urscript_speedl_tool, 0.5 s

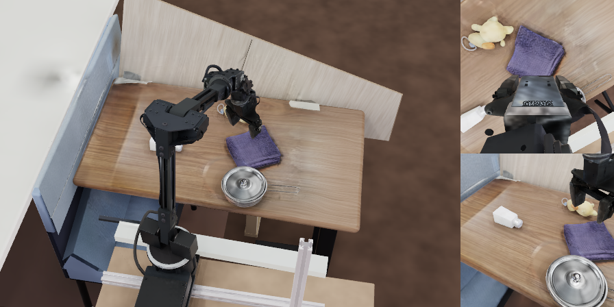R 33 1071 954, 15 99 6, 72 -7 -69, 56. Camera 1176, 0 77 63, 100 0 0

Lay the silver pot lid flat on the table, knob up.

speedl(in_tool([-0.105, 0.093, 0.009, 0.08, -0.21, 0.02]), a=5)
rq_move(37)
